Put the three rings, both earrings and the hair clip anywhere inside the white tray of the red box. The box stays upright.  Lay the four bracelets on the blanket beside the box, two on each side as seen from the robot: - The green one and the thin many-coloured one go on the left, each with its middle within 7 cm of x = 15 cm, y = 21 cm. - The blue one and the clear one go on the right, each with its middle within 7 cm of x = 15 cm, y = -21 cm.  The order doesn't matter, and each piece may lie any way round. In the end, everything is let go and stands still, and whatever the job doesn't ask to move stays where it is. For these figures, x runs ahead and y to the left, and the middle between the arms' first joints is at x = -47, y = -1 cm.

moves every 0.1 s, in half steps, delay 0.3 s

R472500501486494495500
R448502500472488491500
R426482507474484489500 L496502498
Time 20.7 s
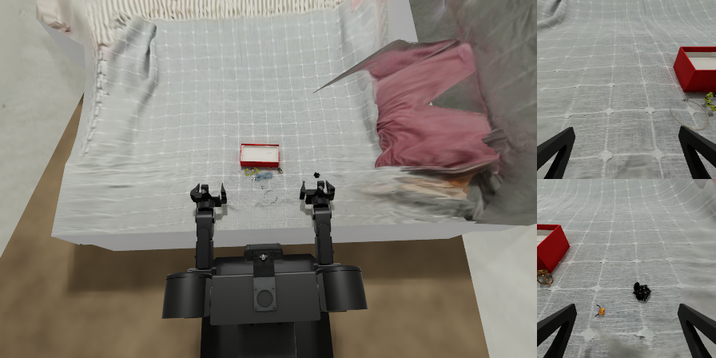C568 R551796364497536593600499504099e566793244 L437794360498533594600500502099e430793239

R421474511476482491500 L496502498
R420480506474482493479
R426484507474484491479
R424486507474484489472
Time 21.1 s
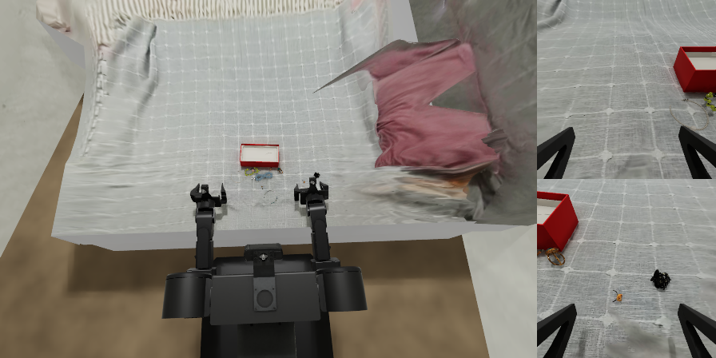C568 R542799363493556583599495512099e565794250 L437794360498533594600500502099e430793239

R424490509474482491484
R424496507472482491474
R428504505468484491484
R424504505468484491487
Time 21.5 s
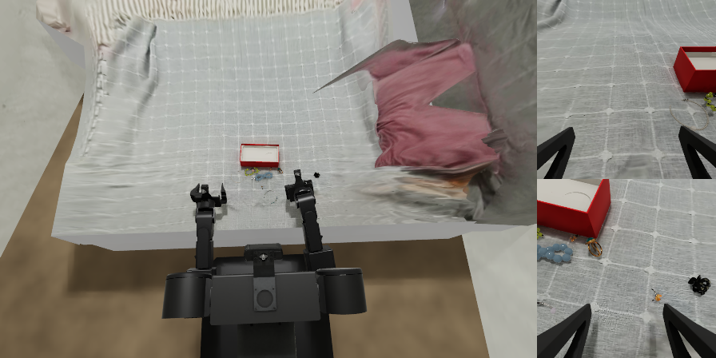C568 R529797363489573568597492524065e560793262 L437794360498533594600500502099e430793239

R424504507468484489500e473478579
R426512509474482491500e538460602
R456506508482488491500
R486514505479488477500
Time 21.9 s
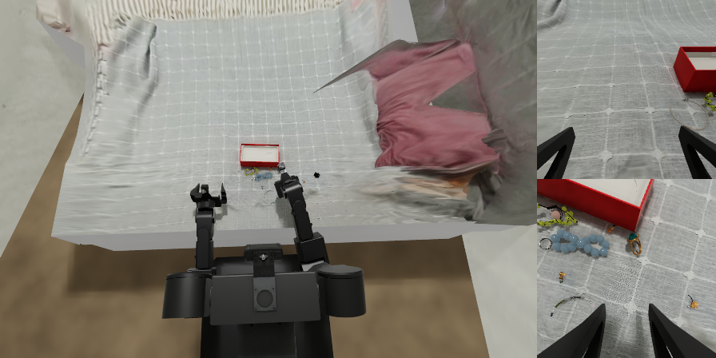C568 R515797362488587548593493535040e555790277 L437794360498533594600500502099e430793239

R518512511489490473500
R487508513491488480500
R456522490478490493500e483440567
R460514502483488487500e479430575
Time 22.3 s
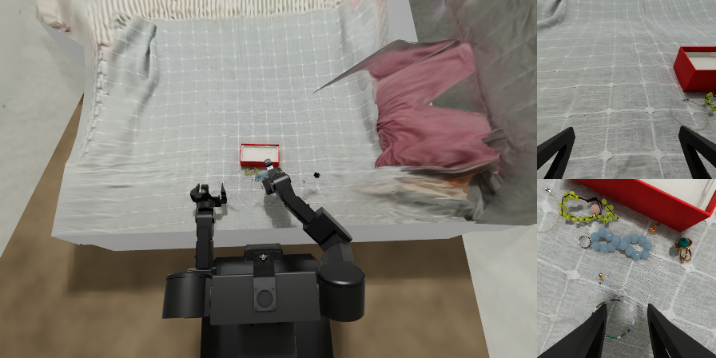C568 R504797363487594532590498543039e570774302 L437794360498533594600500502099e430793239

R483496517494494490500
R488508507492496494500
R484520495488496495500
R482518499488496495500e483464533
